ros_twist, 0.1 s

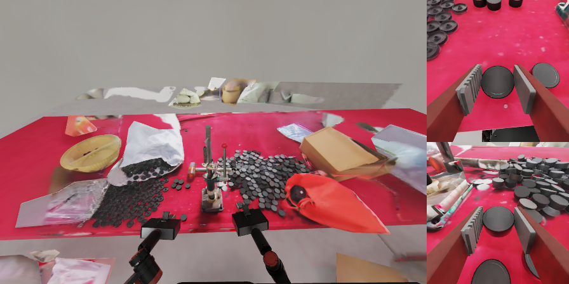R 515 -141 46, 90 18 -41, 19 -98 0, 33. L 463 221 35, 73 -5 -68, -6 -100 1, 33. Base. Camera 104 -2 783, 80 0 -60, 0 -100 -1

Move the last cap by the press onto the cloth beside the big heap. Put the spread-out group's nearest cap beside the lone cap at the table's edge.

right_twist: {linear: {x: 0.000, y: 0.000, z: 0.000}, angular: {x: 0.00, y: 0.00, z: 0.00}}
right_gripper: {position: 0.026}
left_twist: {linear: {x: 0.000, y: 0.000, z: 0.000}, angular: {x: 0.00, y: 0.00, z: 0.00}}
left_gripper: {position: 0.027}
cmd_vel: {linear: {x: 0.000, y: 0.000}, angular: {z: 0.00}}
